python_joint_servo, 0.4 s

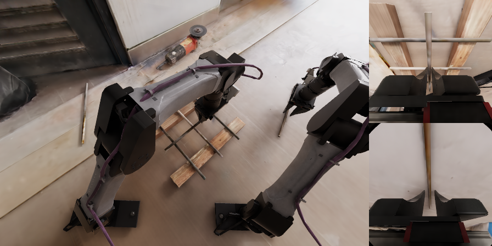R joints -31 143 124 -64 0 -3, 404 -478 20, 9 -5 -99, -48 -88 0, 28. L joints -44 133 120 -69 0 3, 323 -85 81, 9 -10 -99, -74 -67 0, 10. Camera 68 -15 578, 43 0 -90, 3 -100 1
right.servo_j([-0.549, 2.502, 2.164, -1.126, -0.003, -0.045])
right.gripper.move(0.028)
left.servo_j([-0.773, 2.323, 2.094, -1.205, 0.008, 0.060])
left.gripper.move(0.010)

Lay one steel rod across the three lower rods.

right.servo_j([-0.551, 2.534, 2.182, -1.135, -0.004, -0.047])
right.gripper.move(0.027)
left.servo_j([-0.773, 2.377, 2.088, -1.196, 0.010, 0.060])
left.gripper.move(0.000)
